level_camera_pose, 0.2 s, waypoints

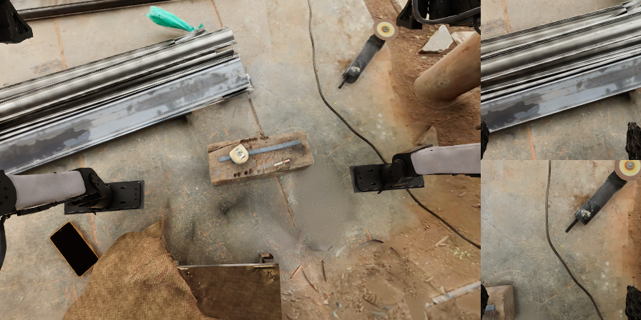R 391 390 399, -3 88 47, 100 -1 8, 94. L -423 383 331, -4 88 48, 100 0 9, 94. Camera 828, 4 97 24, 100 -4 0
R598597350497588547600499508094 L394596333496588548600500509094

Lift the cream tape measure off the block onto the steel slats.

R597598349497589546599498510054 L396597332496588548600500508086
